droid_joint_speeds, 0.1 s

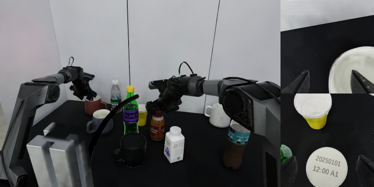R joints 36 112 -88 -1 32 1, 439 -19 130, 53 35 -77, 55 -84 0, 74. L joints 7 133 -122 2 50 13, 589 384 77, 52 10 -85, -8 -98 -16, 51. Camera -242 -90 512, 89 19 -41, 21 -98 0

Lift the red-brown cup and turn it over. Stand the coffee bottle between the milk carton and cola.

[0.00, 0.00, 0.01, 0.01, -0.01, -0.01, 0.67, 0.00, 0.01, 0.00, -0.02, 0.00, 0.01, 0.92]
